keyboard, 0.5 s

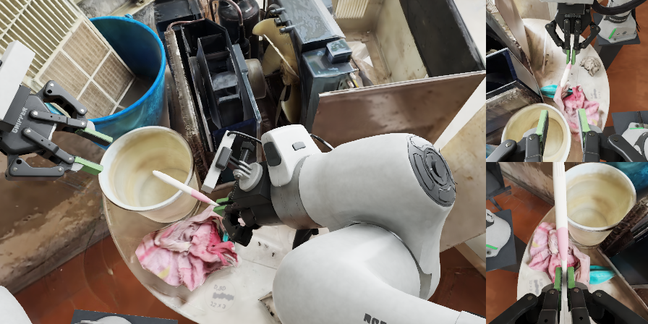R -63 550 169, -64 76 14, 28 6 96, 10. L -228 419 210, 69 72 -8, -11 -1 -99, 40. Camera 844, -5 91 42, 100 6 0

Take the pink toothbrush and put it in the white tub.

R> a6 r3 w1 i1 q2 j1 x10 L> d7 f8 s1 x1
